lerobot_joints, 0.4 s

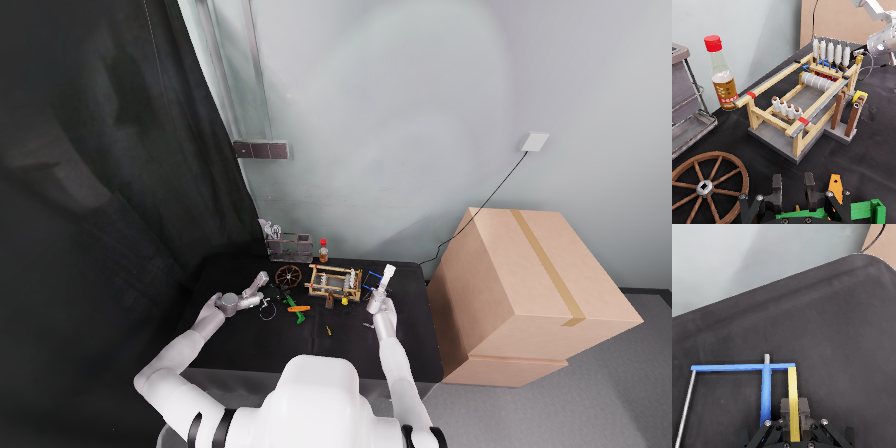R joints 37 6 -20 -54 41 28 -41, 665 -262 14, 71 -29 -64, -39 -92 -2, 8. L joints -50 60 69 -76 -59 -2 -36, 537 215 127, 54 -75 -38, -81 -59 0, 22. Camera -54 -29 1213, 69 3 -73, 7 -100 3
{"right_j1.pos": 36.8, "right_j2.pos": 5.6, "right_j3.pos": -19.6, "right_j4.pos": -53.9, "right_j5.pos": 40.5, "right_j6.pos": 28.4, "right_j7.pos": -41.2, "right_grip.pos": 12, "left_j1.pos": -49.5, "left_j2.pos": 59.7, "left_j3.pos": 68.9, "left_j4.pos": -75.8, "left_j5.pos": -58.5, "left_j6.pos": -2.3, "left_j7.pos": -36.2, "left_grip.pos": 31}

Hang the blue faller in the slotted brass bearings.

{"right_j1.pos": 36.6, "right_j2.pos": 5.9, "right_j3.pos": -18.9, "right_j4.pos": -57.3, "right_j5.pos": 41.1, "right_j6.pos": 31.1, "right_j7.pos": -43.0, "right_grip.pos": 0, "left_j1.pos": -49.5, "left_j2.pos": 59.7, "left_j3.pos": 68.9, "left_j4.pos": -75.8, "left_j5.pos": -58.5, "left_j6.pos": -2.3, "left_j7.pos": -36.2, "left_grip.pos": 32}
